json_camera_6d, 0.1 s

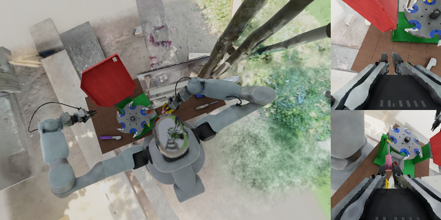R -6 3 1045, -63 51 58, -72 -67 -19, 16. L -509 14 1057, 48 -28 83, 60 80 -8, 13. Camera 1626, 0 -18 -98
{"right": {"position": [-0.006, 0.003, 1.045], "rotation": [-0.292, 0.537, -0.792, -0.719, -0.669, -0.188], "gripper": 0.016}, "left": {"position": [-0.509, 0.014, 1.057], "rotation": [0.645, -0.532, -0.549, 0.595, 0.800, -0.076], "gripper": 0.013}}

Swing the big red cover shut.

{"right": {"position": [-0.001, 0.009, 1.049], "rotation": [-0.361, 0.463, -0.809, -0.706, -0.702, -0.087], "gripper": 0.000}, "left": {"position": [-0.522, -0.012, 1.044], "rotation": [0.582, -0.553, -0.596, 0.659, 0.750, -0.053], "gripper": 0.011}}
